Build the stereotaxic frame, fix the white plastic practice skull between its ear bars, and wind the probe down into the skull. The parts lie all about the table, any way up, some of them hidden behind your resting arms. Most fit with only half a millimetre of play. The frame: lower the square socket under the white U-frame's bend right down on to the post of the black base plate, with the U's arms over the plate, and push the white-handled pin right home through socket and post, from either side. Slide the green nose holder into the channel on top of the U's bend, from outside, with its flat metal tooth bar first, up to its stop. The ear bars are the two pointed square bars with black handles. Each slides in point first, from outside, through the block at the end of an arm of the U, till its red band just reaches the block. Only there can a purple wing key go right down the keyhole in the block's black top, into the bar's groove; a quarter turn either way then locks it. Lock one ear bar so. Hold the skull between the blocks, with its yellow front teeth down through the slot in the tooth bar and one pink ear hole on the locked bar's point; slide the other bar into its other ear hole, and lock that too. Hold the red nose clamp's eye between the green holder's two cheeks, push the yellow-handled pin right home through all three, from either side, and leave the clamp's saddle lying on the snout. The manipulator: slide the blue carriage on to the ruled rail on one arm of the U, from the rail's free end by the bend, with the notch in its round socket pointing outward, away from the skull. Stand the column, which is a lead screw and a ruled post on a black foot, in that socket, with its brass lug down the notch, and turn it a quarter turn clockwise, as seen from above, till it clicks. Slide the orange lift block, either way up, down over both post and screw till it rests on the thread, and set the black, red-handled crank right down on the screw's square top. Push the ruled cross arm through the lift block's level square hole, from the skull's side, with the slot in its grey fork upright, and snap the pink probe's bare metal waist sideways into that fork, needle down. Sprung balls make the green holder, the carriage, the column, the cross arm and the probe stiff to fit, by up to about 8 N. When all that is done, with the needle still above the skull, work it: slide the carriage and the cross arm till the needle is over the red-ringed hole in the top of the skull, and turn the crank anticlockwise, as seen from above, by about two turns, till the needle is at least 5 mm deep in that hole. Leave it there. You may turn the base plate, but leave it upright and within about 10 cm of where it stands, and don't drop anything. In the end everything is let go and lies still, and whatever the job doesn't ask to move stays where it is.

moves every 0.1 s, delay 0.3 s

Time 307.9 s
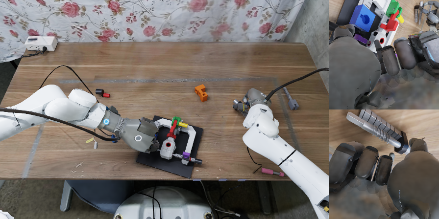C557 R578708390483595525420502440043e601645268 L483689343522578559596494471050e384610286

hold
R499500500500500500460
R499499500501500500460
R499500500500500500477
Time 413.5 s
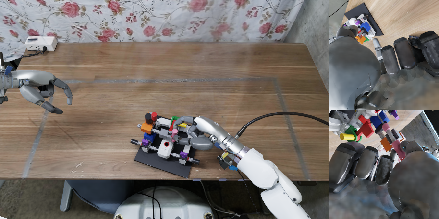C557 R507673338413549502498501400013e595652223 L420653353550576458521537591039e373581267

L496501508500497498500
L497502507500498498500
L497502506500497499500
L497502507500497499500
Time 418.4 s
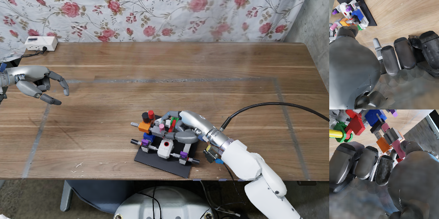C557 R496671342417556502496498400012e592656228 L417654360558573464514535593039e374582271

R493500502
R495500501
R497500501
R497500500
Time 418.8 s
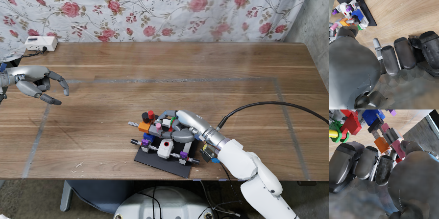C557 R494671343417556502496498400012e590657229 L417654360558573464514535593039e374582271

R497500500
R497500500
R497499500
R498499500
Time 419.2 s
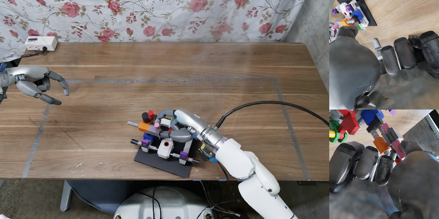C557 R493671343417556502496498400012e590657230 L417654360558573464514535593039e374582271

hold
hold
hold
R499500500500499500518
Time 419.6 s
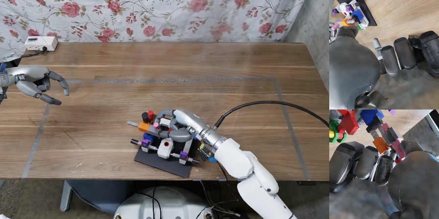C557 R492671343417556502496497400012e589657230 L417654360558573464514535593039e374582271

R499500500500499500518
R500500499500499500513
hold
hold
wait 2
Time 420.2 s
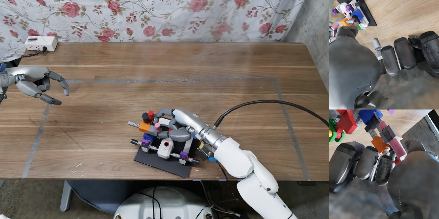C557 R492671343417556501497498400026e590657231 L417654360558573464514535593039e374582271

R505495500
R509489500500501500500
R519474500
R527463499
R520473501
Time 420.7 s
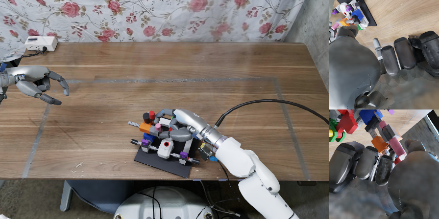C557 R494669343417556501497497400026e591657230 L417654360558573464514535593039e374582271

R509490502
hold
hold
hold
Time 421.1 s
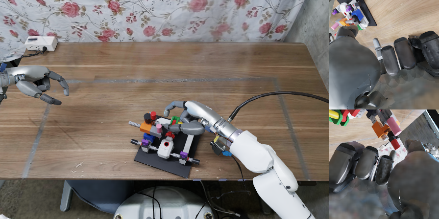C557 R500660343417556502496498400026e593655229 L417654360558573464514535593039e374582271

L513508498498499494460
L526515497496498487460
L519515495496500491492
L519516495496499491500
L527515499496497487500
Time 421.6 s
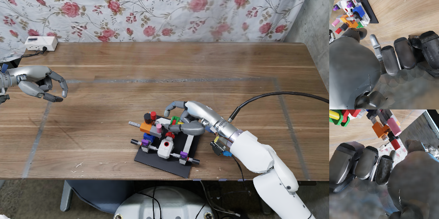C557 R500660343417556502496498400026e593655229 L422656360566566464515535592000e375584273

L520515495496500492500
L521516494496500491500
L527514499496498486500
L520516494496499491500
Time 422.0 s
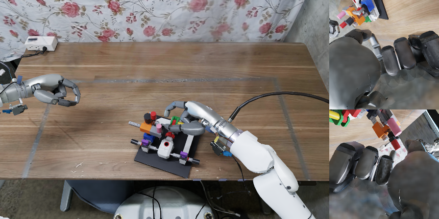C557 R500660343417556502496498400026e593655229 L430662358574554461519538590000e377590278

L520516495496499492500
L527514499496498487500
L522515495496500491500
L521516493496499491500
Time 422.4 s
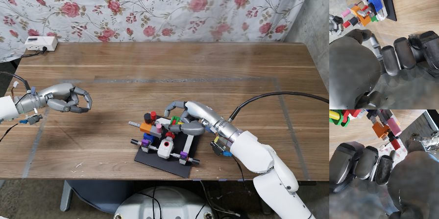C557 R500660343417556502496498400026e593655229 L438665359584540463521538590000e379597283

L527514498496497486500
L522514494496500491500
L520515494496500492500
L521511500497498489500
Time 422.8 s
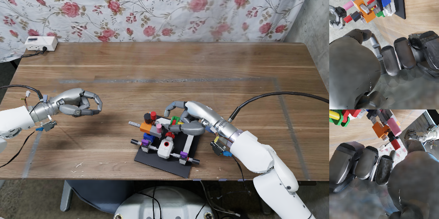C557 R500660343417556502496498400026e593655229 L448671358590523464526539589000e383606286

L524514494496500490500e511532498
L519512495497500492500e508526495
L515505501499498493500
L514504500499499495500
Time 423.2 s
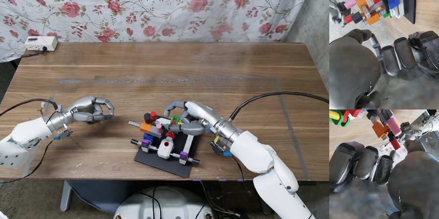C557 R500660343417556502496498400026e593655229 L456677356593509463530540586000e388616288

L511504499499500496500
L509502498
L509501497e498504495
L508500497e496502494
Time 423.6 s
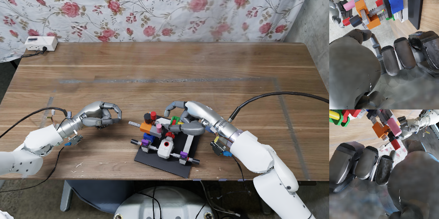C557 R500660343417556502496498400026e593655229 L461679356594501465532539586000e391623287

L507498500
L508498499
L506499498
L503499499
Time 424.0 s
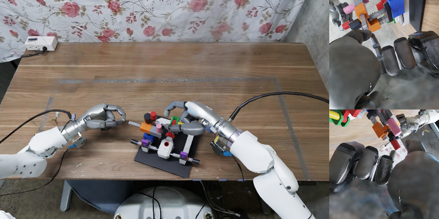C557 R500660343417556502496498400026e593655229 L464679355594501465532539586000e391625286

hold
hold
hold
L503500499
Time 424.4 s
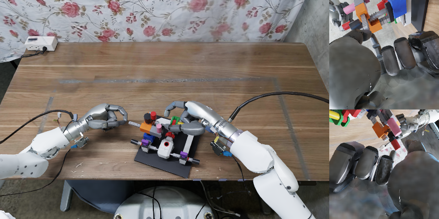C557 R500660343417556502496498400026e593655229 L465679355594501465532539586000e391625287

L505500498
L506500498
L506499498
L507499497
L507499497e497502495
L506499498e497503494
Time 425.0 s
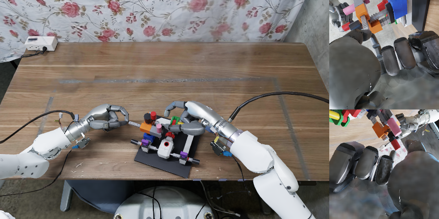C557 R500660343417556502496498400026e593655229 L467679354594501465532539586000e391625286

L504498500
L505498499
L505500498
L505501498
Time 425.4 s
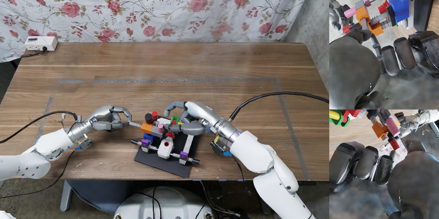C557 R500660343417556502496498400026e593655229 L469679353594501465532539586000e390625285

L506500498
L507500497
L507500497
L507500497e498503495
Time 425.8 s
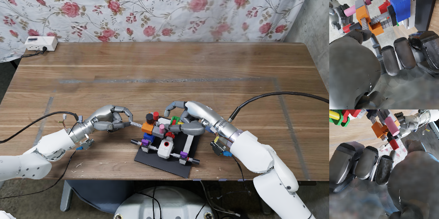C557 R500660343417556502496498400026e593655229 L470679353594501465532539586000e390625285

L507500497e498503495
L505498499
L505499499
L506500498
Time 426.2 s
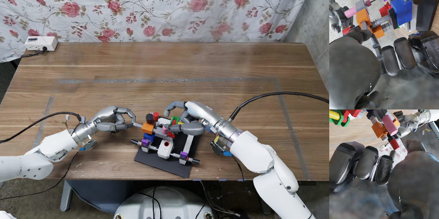C557 R500660343417556502496498400026e593655229 L473679352594501465532539586000e390625285

L506500497
L507499497
L507499497
L507499497
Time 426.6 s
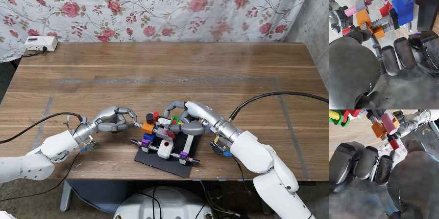C557 R500660343417556502496498400026e593655229 L474679351594501465532539586000e390625284

L507500497
L505500498
L503500499
L503500499
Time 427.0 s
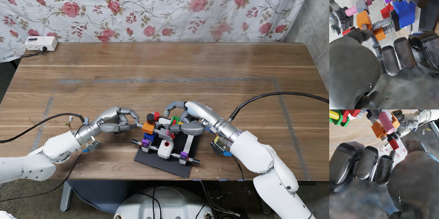C557 R500660343417556502496498400026e593655229 L476679351594501465532539586000e390625284

L503500499
hold
hold
hold
L491500503
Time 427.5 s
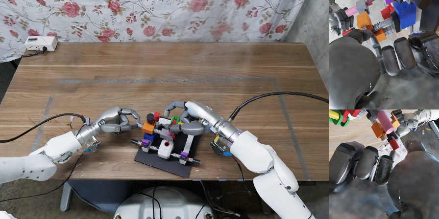C557 R500660343417556502496498400026e593655229 L476679351594501465532539586000e390625285

L481500507
L476500510
L478501509
L481501507
L488501505
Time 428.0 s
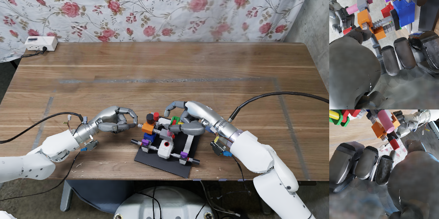C557 R500660343417556502496498400026e593655229 L472679352593500464533539586000e390626284

L490501504
L490501504
L489501504e497503494
L490501504e497503493
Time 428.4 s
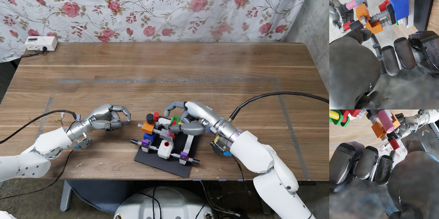C557 R500660343417556502496498400026e593655229 L467679354593500464533539586000e390626284

L489500505
L489499506
L490501504
L493501503
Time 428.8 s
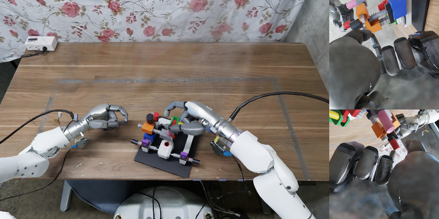C557 R500660343417556502496498400026e593655229 L465679355593500464533539586000e390627283

L496501502
L497501501
L497501501
L497501501
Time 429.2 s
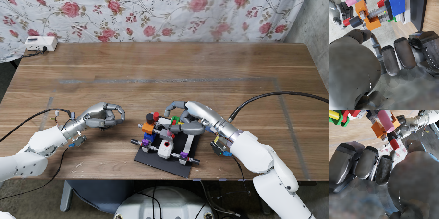C557 R500660343417556502496498400026e593655229 L463679355593500464533539586000e390627282

L498500501
hold
hold
hold
hold
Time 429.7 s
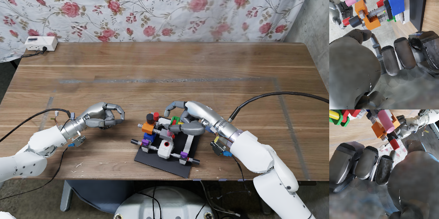C557 R500660343417556502496498400026e593655229 L462679356593500464533539586000e390628283

L504502514502500503540
L509504528505501506540
L511503534506501506538
L512504531509502508518
L514508528511502511508
L514506520514502511500
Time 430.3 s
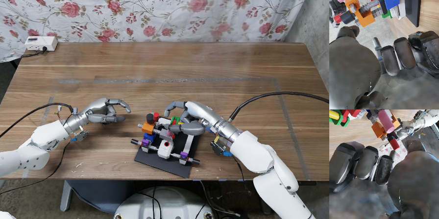C557 R500660343417556502496498400026e593655229 L465680364593508464531537588045e394629287

L511505512515501511500
L508506499514501510500
L507503492514502509500
L506501482514503508500
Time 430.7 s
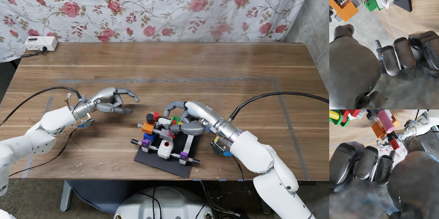C557 R500660343417556502496498400026e593655229 L470684372589529465528525593052e401629293

L505499478514502506500e478486490
L503497485509501503500e483493489
L503494490505500500500
L504494489505500501500
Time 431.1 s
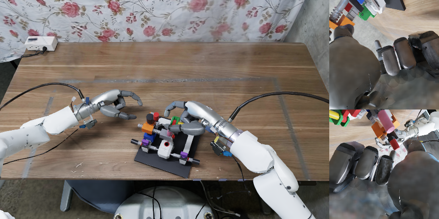C557 R500660343417556502496498400026e593655229 L472686365582548470530509595052e398625294

L503498486504501501500
L503496489504501500500
L502498492503500501500
L501499493502500501500
